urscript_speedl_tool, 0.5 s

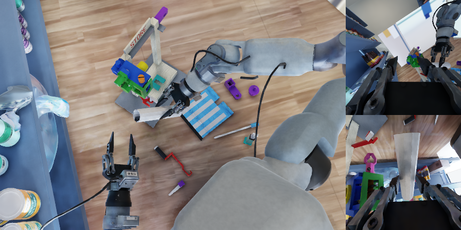R -45 1091 321, -67 62 -40, 43 -12 -90, 42. L -142 915 198, 1 -1 100, 86 51 0, 53. Camera 1433, 0 96 27, 100 0 0

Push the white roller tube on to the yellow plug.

speedl(in_tool([0.073, -0.054, -0.076, 0.06, 0.22, -0.19]), a=5) # right
rq_move(255) # right
speedl(in_tool([0.018, 0.002, 0.055, -0.08, -0.09, 0.33]), a=5) # left
rq_move(123) # left
